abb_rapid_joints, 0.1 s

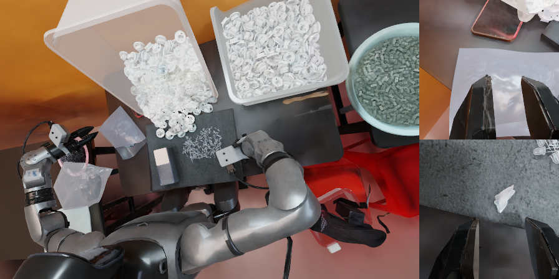R joints -78 -89 118 -9 24 -13 32, 170 -217 24, -5 35 -93, 98 19 2, 33. L joints -38 76 -26 23 -40 16 -62, 331 244 115, 44 -62 -65, -81 -59 1, 20. Camera 181 -269 696, 7 20 -98, -20 -96 -21
T_ROB_R: MoveAbsJ [-77.9,-88.8,117.5,-9.3,24.0,-13.0,32.2], vmax, fine, tool0;
T_ROB_R: g_MoveTo 32.6;
T_ROB_L: MoveAbsJ [-38.5,76.4,-26.0,23.4,-40.5,15.9,-62.1], vmax, fine, tool0;
T_ROB_L: g_MoveTo 20.4;

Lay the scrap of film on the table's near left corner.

T_ROB_R: MoveAbsJ [-81.1,-86.7,117.6,-12.5,14.7,-9.6,34.3], vmax, fine, tool0;
T_ROB_R: g_MoveTo 33.3;
T_ROB_L: g_MoveTo 20.0;
